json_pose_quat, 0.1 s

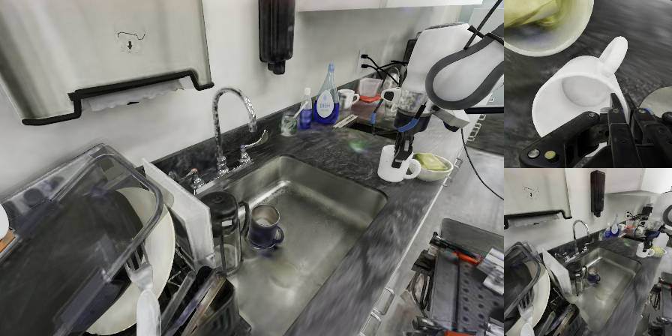R 349 -199 75, 1 -5 -100, -21 98 -5, 7. Camera 313 523 453, 52 -67 -53, -80 -60 -4
{"arm": {"position": [0.349, -0.199, 0.075], "rotation": [0.002, -0.106, 0.994, -0.027], "gripper": 0.007}}

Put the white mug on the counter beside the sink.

{"arm": {"position": [0.350, -0.200, 0.070], "rotation": [0.005, -0.107, 0.994, -0.026], "gripper": 0.000}}
